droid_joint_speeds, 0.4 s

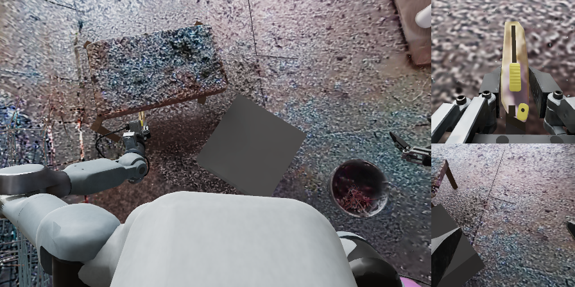R joints -133 50 110 122 51 -33 -51, 307 -449 537, 76 31 -58, 39 -92 2, 101. L joints 43 -38 59 -80 -83 -27 -37, 393 353 33, 71 14 -69, 19 -98 0, 26. Camera 109 14 1202, 18 1 -98, 7 -100 0

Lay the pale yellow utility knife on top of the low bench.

[0.00, 0.00, 0.00, 0.00, 0.00, 0.00, 0.00, 0.00, 0.08, 0.10, 0.00, -0.21, 0.10, -0.05, -0.13, 1.00]
